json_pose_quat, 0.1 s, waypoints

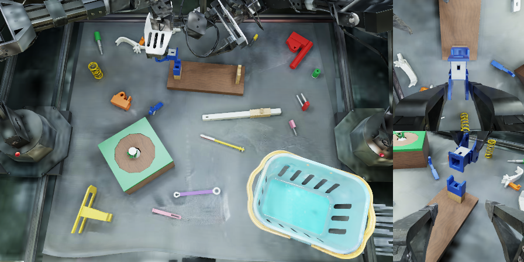R 265 2 103, -48 82 -32, 86 51 1, 61. L 224 110 135, 0 0 -100, -100 9 0, 28. Camera -248 -5 862, 32 2 -95, 2 -100 -2
{"right": {"position": [0.265, 0.002, 0.103], "rotation": [0.504, -0.400, -0.707, -0.293], "gripper": 0.061}, "left": {"position": [0.224, 0.110, 0.135], "rotation": [0.001, 0.676, -0.737, -0.002], "gripper": 0.028}}

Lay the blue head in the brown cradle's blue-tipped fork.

{"right": {"position": [0.264, 0.002, 0.104], "rotation": [0.506, -0.401, -0.706, -0.292], "gripper": 0.062}, "left": {"position": [0.221, 0.110, 0.119], "rotation": [0.006, 0.676, -0.737, -0.010], "gripper": 0.000}}
